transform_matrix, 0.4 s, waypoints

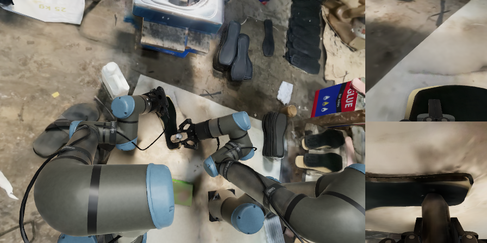R 328 -67 61, -18 65 -74, -97 -22 4, 36. L 500 -27 27, 23 -68 -70, -95 -31 -1, 0. Camera 291 198 955, 12 -31 -94, -3 -95 31
right matrix: 0.138 -0.974 -0.179 0.328 -0.730 -0.222 0.647 -0.067 -0.670 0.041 -0.741 0.061; gripper: 0.036
left matrix: 0.212 -0.951 0.225 0.500 -0.669 -0.309 -0.676 -0.027 0.713 -0.007 -0.702 0.027; gripper: 0.000

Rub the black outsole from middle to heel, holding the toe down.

right matrix: 0.133 -0.974 -0.184 0.318 -0.732 -0.222 0.644 -0.071 -0.668 0.049 -0.743 0.059; gripper: 0.000
left matrix: 0.220 -0.950 0.220 0.498 -0.672 -0.311 -0.672 -0.027 0.707 0.001 -0.707 0.023
